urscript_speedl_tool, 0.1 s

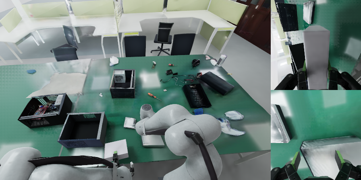R 63 1035 485, 0 100 0, 100 0 -9, 88. L -161 961 249, -17 50 85, 11 87 -49, 46. Camera 1095, -2 73 69, 100 2 0

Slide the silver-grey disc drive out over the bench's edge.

speedl(in_tool([0.049, 0.068, -0.027, -0.01, 0.00, -0.11]), a=5) # right
rq_move(0) # right
speedl(in_tool([0.018, -0.107, -0.034, -0.22, -0.10, -0.01]), a=5) # left
rq_move(236) # left
